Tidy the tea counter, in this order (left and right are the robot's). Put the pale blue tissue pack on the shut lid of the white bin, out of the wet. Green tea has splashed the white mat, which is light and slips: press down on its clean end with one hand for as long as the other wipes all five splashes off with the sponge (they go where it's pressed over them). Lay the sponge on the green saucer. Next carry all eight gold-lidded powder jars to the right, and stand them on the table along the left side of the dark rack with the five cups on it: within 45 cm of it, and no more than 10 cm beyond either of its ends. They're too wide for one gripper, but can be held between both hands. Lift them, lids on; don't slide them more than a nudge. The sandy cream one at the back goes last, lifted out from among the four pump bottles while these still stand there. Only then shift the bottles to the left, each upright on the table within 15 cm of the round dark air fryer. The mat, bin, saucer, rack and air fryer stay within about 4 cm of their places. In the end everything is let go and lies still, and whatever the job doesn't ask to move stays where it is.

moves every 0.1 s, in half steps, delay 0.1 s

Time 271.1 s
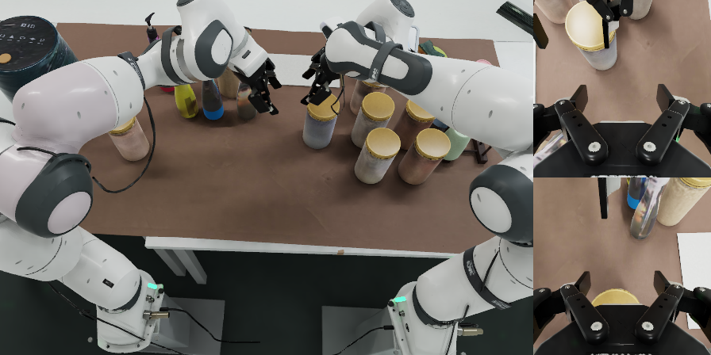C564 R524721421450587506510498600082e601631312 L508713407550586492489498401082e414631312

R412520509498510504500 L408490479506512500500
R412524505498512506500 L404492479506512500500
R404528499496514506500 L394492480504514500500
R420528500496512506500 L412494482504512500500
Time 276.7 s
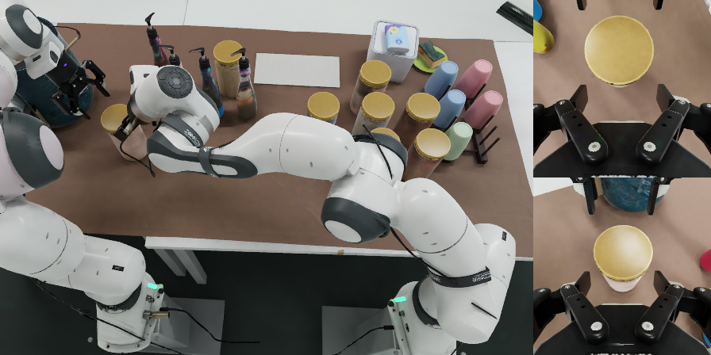C564 R409728402445579527544500590083e548671328 L389727411539590479455499411082e399631316

R506498500 L506498502
R506500498 L506498502
R506500498 L506498502
R506500498 L504498500
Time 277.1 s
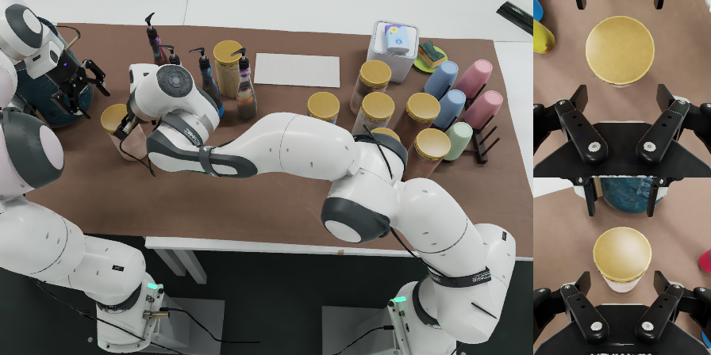C564 R409727402445579527544500590083e548671328 L390727411539590480455499411082e399631316

R506500498
R506500498
R506500498
R506524498 L504522498
R504548498 L506546496
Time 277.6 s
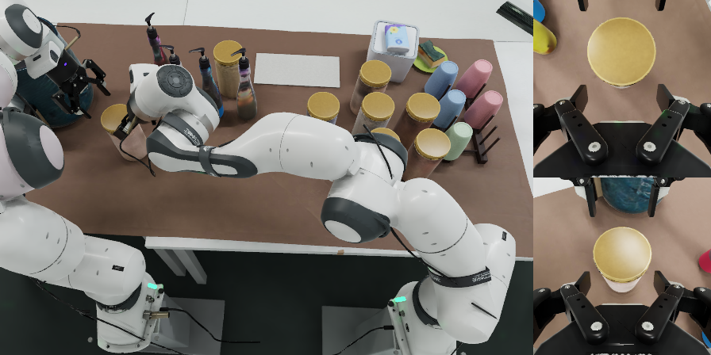C564 R409728402445579527544500590083e548671328 L390727411540590480455500410082e399631316

R500568500 L510570493
R492574505 L511582491
R486558507 L511566489
R475548512 L521554486
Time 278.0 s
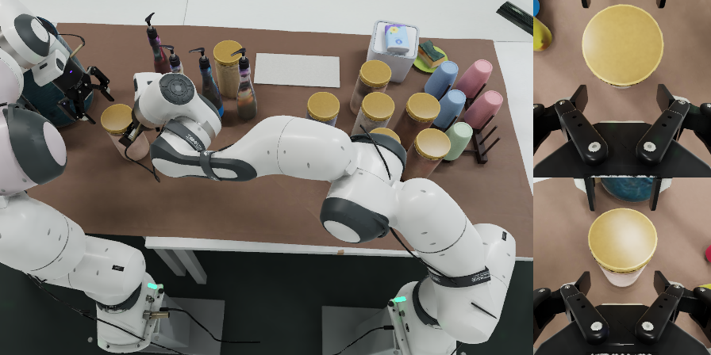C564 R411736401447581526544500590083e548672328 L391735411540590480456500410082e400632318

R467536516502502506500 L527540484
R465524517502502506500 L529530484
R457512521502500506500 L533518484
R455506521502500506500 L535510481
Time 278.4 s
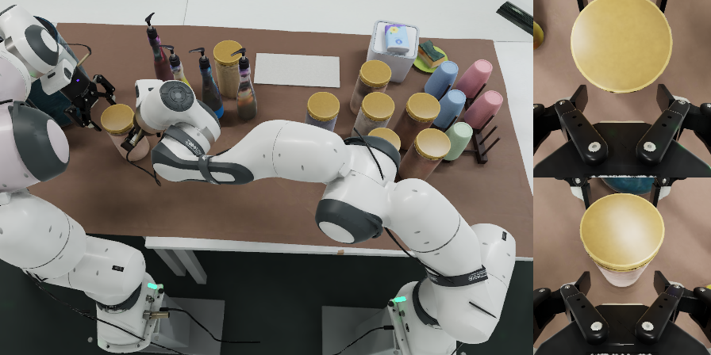C564 R410742402447581526545500589083e546676329 L392741410540589479456499410082e400632320

R455502521 L535502481
R457500519 L535498481
R461502519 L533494480
R469502514 L529494482
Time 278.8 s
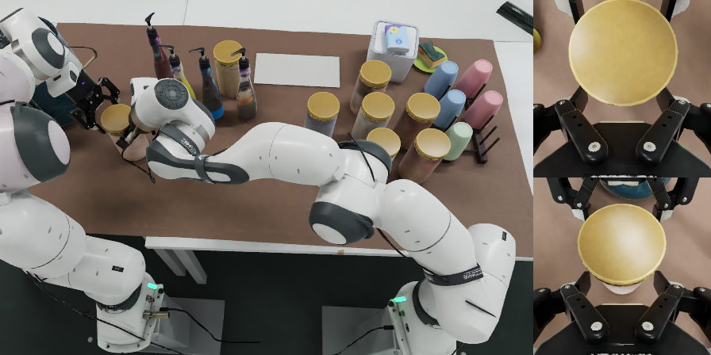C564 R406742404447581526545500589083e544682330 L395742409539589479455499411082e401632319

R475504512 L523492482
R481504507 L521494484
R482502507 L519494487
R484502505 L517494487
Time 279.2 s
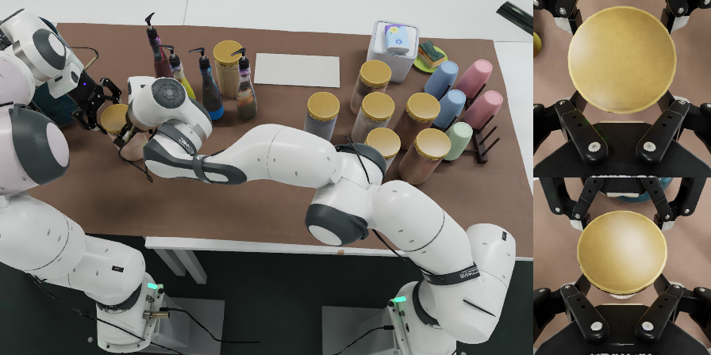C564 R404742404446580527545500589083e542685331 L396742409540589479454499411082e400632318

R486502505 L517494487
R490502503 L511494489
R498502498 L505494492
R500502498502500504489 L503496492498500500489
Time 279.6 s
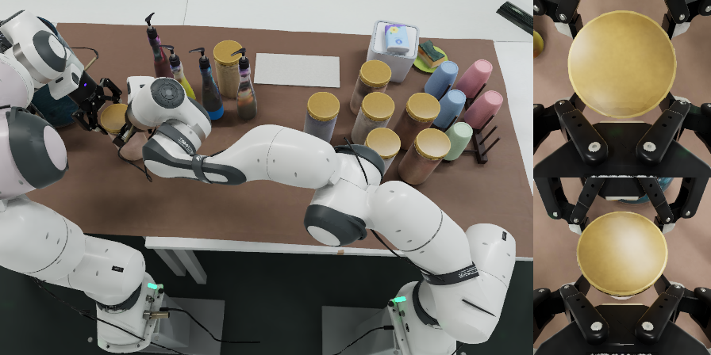C564 R404742405446580527545500589083e542687331 L396742409540590481455501410083e400631317

R502504496502500504489 L501498492498500500489
R502504496502500504489 L501498492498500500489
R502504496 L503498492
R502504496 L503498492
